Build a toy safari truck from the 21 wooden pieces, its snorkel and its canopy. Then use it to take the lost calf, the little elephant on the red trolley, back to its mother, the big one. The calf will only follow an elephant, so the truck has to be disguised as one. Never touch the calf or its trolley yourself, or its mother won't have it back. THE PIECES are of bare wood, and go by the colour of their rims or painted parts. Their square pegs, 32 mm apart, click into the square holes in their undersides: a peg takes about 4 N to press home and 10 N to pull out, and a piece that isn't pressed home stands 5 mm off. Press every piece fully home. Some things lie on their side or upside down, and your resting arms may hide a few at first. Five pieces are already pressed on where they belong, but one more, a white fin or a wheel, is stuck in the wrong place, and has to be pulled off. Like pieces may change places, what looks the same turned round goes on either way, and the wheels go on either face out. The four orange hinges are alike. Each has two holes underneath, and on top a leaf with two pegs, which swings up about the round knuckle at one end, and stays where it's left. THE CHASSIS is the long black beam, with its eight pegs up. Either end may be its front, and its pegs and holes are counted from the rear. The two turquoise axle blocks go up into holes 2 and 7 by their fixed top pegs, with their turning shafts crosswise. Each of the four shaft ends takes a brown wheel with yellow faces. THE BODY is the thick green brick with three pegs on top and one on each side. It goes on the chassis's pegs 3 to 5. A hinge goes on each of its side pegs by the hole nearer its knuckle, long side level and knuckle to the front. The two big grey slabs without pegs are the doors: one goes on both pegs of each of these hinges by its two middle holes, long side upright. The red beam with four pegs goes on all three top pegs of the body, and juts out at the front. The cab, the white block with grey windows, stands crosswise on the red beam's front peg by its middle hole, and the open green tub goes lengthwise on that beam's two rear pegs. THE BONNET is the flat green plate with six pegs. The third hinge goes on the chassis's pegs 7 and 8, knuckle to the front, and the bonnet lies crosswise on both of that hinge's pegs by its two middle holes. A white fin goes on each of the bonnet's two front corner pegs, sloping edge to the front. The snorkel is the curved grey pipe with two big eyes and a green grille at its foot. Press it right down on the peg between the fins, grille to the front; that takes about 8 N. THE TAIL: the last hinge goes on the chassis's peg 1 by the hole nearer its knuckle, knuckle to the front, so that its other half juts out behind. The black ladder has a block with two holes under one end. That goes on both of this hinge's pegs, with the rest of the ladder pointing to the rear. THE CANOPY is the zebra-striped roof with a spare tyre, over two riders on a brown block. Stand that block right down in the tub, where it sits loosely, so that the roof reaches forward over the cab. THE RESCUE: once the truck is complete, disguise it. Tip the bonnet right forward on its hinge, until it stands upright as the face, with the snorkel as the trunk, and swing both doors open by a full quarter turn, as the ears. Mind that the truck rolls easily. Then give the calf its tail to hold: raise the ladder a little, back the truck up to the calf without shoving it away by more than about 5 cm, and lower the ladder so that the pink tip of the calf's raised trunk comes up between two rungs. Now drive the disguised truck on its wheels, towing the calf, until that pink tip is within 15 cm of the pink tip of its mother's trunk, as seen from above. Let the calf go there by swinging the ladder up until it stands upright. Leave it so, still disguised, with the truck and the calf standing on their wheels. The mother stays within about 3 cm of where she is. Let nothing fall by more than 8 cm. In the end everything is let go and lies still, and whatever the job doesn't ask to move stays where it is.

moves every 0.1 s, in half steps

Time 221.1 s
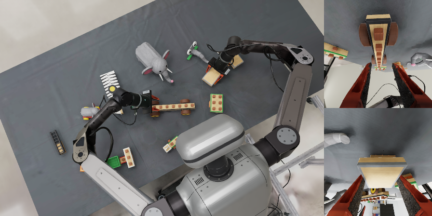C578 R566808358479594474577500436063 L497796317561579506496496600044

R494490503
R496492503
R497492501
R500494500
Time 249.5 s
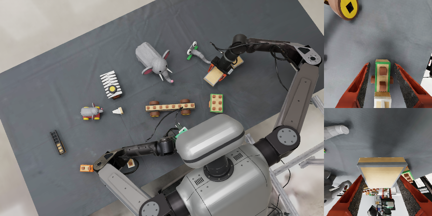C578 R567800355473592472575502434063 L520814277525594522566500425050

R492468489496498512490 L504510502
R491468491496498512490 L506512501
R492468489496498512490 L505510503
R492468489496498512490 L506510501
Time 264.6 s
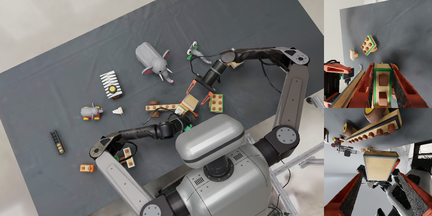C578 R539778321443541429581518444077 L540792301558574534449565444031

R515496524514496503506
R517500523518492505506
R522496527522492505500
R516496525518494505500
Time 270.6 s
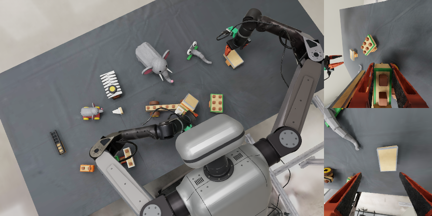C578 R592790384496599485590510543083 L540792301558574534449565444031

R511518508500490491500
R509518505500490491500
R508518502498490490500
R506518501498490490500
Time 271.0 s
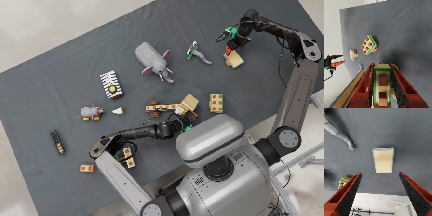C578 R593793385502599486587505549083 L540792301558574534449565444031

R506518501500492491500
R504516500499492493500
R507514499497492494500
R506512501498494495500
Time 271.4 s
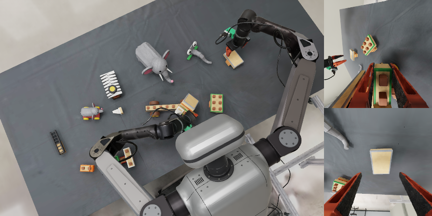C578 R594795386507599487585501553083 L540792301558574534449565444031

R503512499
R503512495
R503514495
R503512495
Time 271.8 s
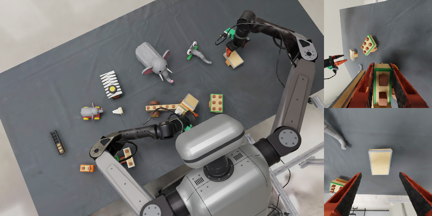C578 R595796386508599487584500554083 L540792301558574534449565444031

R502512496
R501510498498498499500
R502510496
R502512496
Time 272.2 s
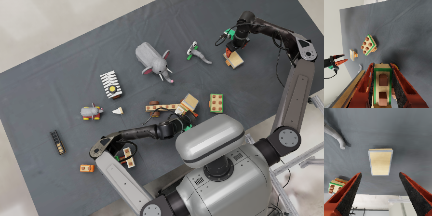C578 R595797386508599487584500554083 L540792301558574534449565444031

R501512498
R502512496
R501510498499498497500
R501510498
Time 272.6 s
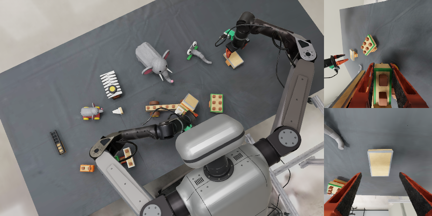C578 R595798386509599487584500555083 L540792301558574534449565444031

R500510496
R502512496
R502510496
R502508496
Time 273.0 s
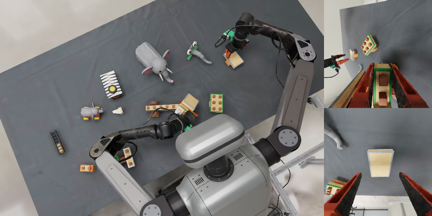C578 R595799386509599487584499555083 L540792301558574534449565444031

R501506498
R501506498
R501506498
R501504498
R501504498
R501504498
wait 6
R501512498 L499498502493492496490
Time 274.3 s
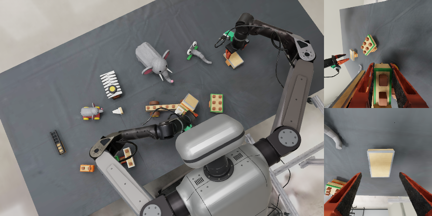C578 R595800385509599487584500555083 L540793301558574534450565443031

R504524497 L499498502486484492490
R505524496 L497498505488486493490
R505524496 L497496510489488494490
R505528496 L496492512488484493490
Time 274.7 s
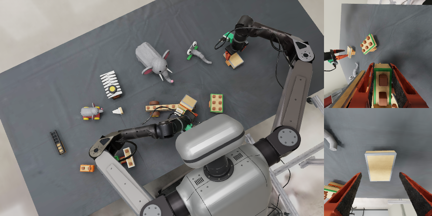C578 R596804385509599487584500555083 L539792301558575533459561432031

R505532496499498502500 L494492515485482494490
R503522495 L497494510491490495490
R503522495 L497492514489484494490
R503526495 L493492517483476493490
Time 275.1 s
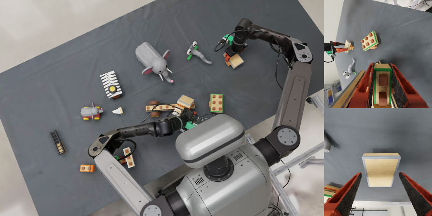C578 R597809385508599487583500556083 L538791303557575532471556422031

R503522495 L493492517488482496490
R503518495 L492490519487482495490
R502518496 L491488520480474494490
R501512498500500500468 L489484528481470492490
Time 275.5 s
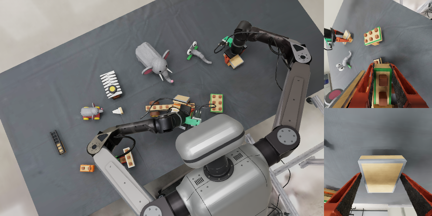C578 R597812384509599487583500556077 L536789306555577532487546412031

R501506498498500499468 L489484528481470492490
R500488500500500500480 L489488524483472493490
R500476500500500500489 L489486524487476495490
R500468500500502500489 L492490519488480496490
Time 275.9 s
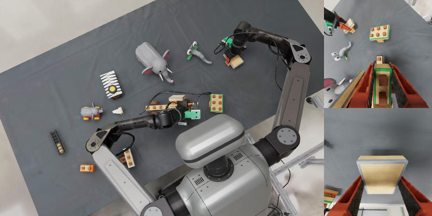C578 R597812383509599486583500556063 L534787310553578533506536407031

R499462502504500502489 L492490519490482497490
R499458502507496504490 L493492517490484497490
R501458503507496504490 L493492517490484497490
R503460504507496504490 L493492517491484495490
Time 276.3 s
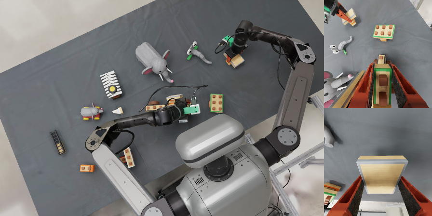C578 R596806383507599489581501559063 L533785313551579534518528406031

R498462499511494506490 L493490517491482495490
R494464490514490508490 L491490518491482495490
R493466487515488510490 L492490519491482495490
R496468491513490509490 L493492517491484495490
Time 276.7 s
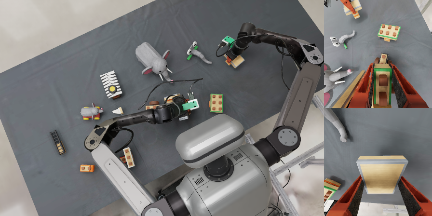C578 R594801380503600497576500565063 L531784315549580534530521407031

R497470489513490509490 L495492513493486496490
R493472487513490509490 L494492515493486496490
R491472484511490508490 L494492515493486496490
R492472485511490508490 L493490517493484496490
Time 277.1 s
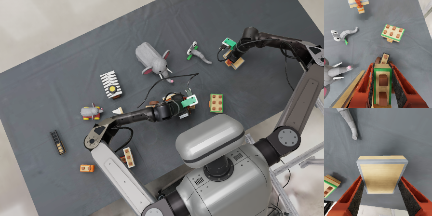C578 R592798377498600504571499571063 L530783317548580535540515410031

R492474489510492507490 L496492512495488497490
R493476487510494507490 L496492512495490497490
R490476485509492509490 L495494513493488496490
R487474482509492509490 L494492515493486496490
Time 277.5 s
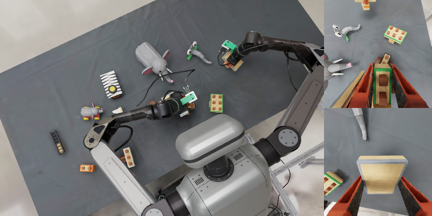C578 R590794374492599509566498575063 L529782319547581535548510413031

R489474483511492508490 L495492513493486496490
R487474482511490508490 L495492513495486497490
R492480489506494506490 L496494512496490498490
R492480489505496507490 L497494510496492498490
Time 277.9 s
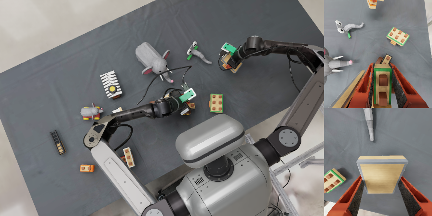C578 R588792370487598513562497579063 L529781321546581536555506416031

R487478486507494508490 L494494511495490497490
R485476481509492509490 L493494512495488497490
R485476481509492509490 L495494513495486497490
R486476479509492509490 L496492512493488496490
